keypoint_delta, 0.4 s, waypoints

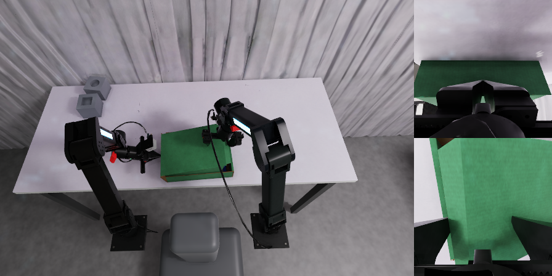R 32 896 485, -25 97 0, -97 -25 -7, 84. L -225 956 463, 83 55 13, -15 -2 99, 0. Camera 1004, -1 87 50, 100 2 0

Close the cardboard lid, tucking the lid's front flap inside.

R515492502493500501503500499 L501498501505492499505491499
